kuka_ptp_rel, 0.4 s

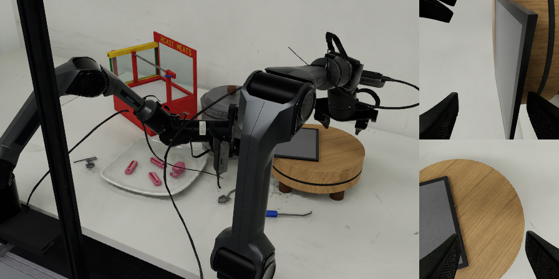R joints -8 97 -80 9 42 -15, 452 -330 191, 57 4 -82, 7 -100 0, 62. L joints -38 133 -81 27 -49 75, 445 -129 122, 55 -83 -5, 1 7 -100, 67. Camera -546 -541 711, 76 42 -50, 49 -87 0

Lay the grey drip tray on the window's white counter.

R: GRIP(61.4)
L: PTP_REL {A1 -0.03, A2 -0.03, A3 0.15, A4 -0.05, A5 -0.08, A6 0.07}
L: GRIP(67.9)
